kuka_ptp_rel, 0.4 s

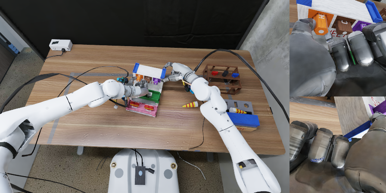R joints -34 -36 -27 -97 -22 -18 24, 658 -108 144, 11 49 -86, -98 22 0, 64, tips -70 -129 231, -69 -207 231, -28 -145 132, -7 -147 129, 13 -153 122. L joints -12 46 90 -101 142 -27 19, 645 38 124, 98 -17 -11, -20 -85 -49, 21, tips -65 152 217, -66 183 218, -33 152 123, -12 153 120, 8 159 113. Camera 157 1 848, 46 0 -89, 1 -100 0

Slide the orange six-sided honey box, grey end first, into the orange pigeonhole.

R: PTP_REL {A1 -0.14, A2 -0.06, A3 0.06, A4 -0.21, A5 0.00, A6 -0.08, A7 0.00}
R: GRIP(49.0)
L: PTP_REL {A1 -0.10, A2 -0.71, A3 -0.05, A4 1.17, A5 0.11, A6 0.31, A7 0.41}
L: GRIP(5.5)
